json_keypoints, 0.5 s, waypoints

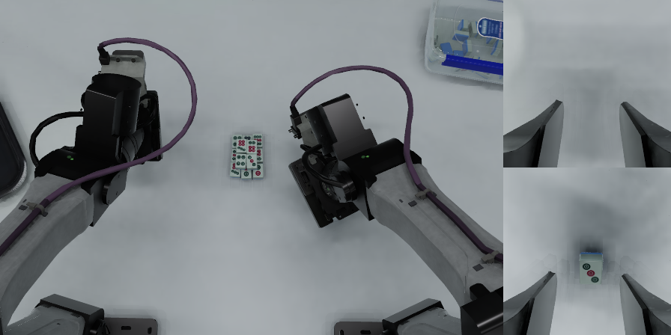R 208 -132 31, 24 13 -96, 47 -88 -1, 46. L 309 171 67, 69 0 -72, 0 -100 -1, 40. Camera -10 -15 860, 32 1 -95, 2 -100 -1
{"right": {"points": [180.2, -147.7, 146.2, 192.8, -102.7, 30.9, 224.0, -160.6, 30.5]}, "left": {"points": [225.7, 170.7, 153.7, 308.5, 140.9, 66.7, 308.6, 201.1, 67.0]}}

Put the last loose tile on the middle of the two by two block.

{"right": {"points": [181.7, -147.4, 138.6, 191.9, -105.0, 22.3, 222.5, -162.0, 22.2]}, "left": {"points": [225.8, 170.6, 153.6, 308.5, 140.8, 66.6, 308.6, 201.1, 67.0]}}
